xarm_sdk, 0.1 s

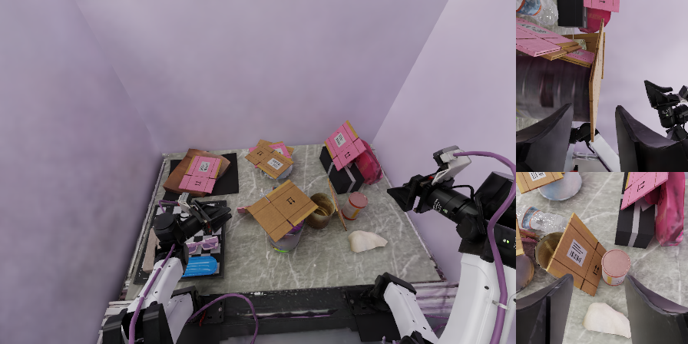R 220 -313 347, 90 26 -34, 28 -96 0, 48. L 257 183 194, 65 -76 -8, 4 -7 100, 40. Camera -82 72 826, 63 -1 -78, -5 -100 -3
right.set_servo_cartesian([220.3, -312.8, 346.9, 179.6, -70.0, 16.5])
right.set_gripper_position(459)
left.set_servo_cartesian([257.0, 182.9, 193.9, 94.4, -1.0, 40.6])
left.set_gripper_position(382)

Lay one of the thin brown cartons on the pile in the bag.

right.set_servo_cartesian([220.4, -312.8, 346.7, 179.9, -70.0, 16.3])
right.set_gripper_position(460)
left.set_servo_cartesian([249.7, 150.4, 191.6, 91.1, -1.3, 36.7])
left.set_gripper_position(386)
